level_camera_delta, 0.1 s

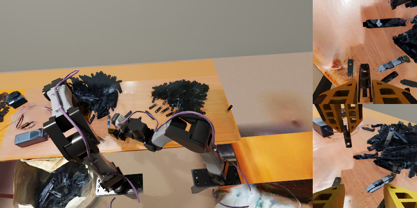R -226 735 354, -89 21 40, 41 0 91, 39. L -352 709 373, 6 100 0, 37 -3 93, 12. Camera 826, -1 84 54, 100 2 0

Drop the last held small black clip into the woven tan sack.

R553489476488500473501 L459509431501497513488
